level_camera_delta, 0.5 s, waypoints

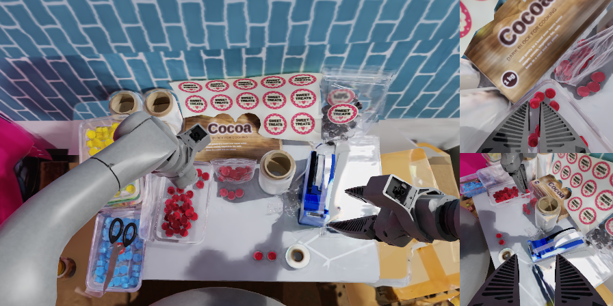R 201 788 174, -44 86 25, 50 0 87, 71. L -143 932 302, 6 99 15, 69 7 -72, 19. Base. Camera 954, -4 93 36, 100 4 0

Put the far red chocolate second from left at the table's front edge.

R500500500500500500501 L497500501500500500495 B500500500
